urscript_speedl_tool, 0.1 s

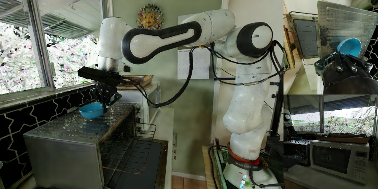R -164 179 509, -22 97 9, -94 -23 23, 3. Camera 477, -1 23 97, 100 4 0

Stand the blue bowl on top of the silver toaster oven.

speedl(in_tool([-0.001, -0.003, 0.013, 0.00, 0.00, 0.00]), a=5)
rq_move(254)
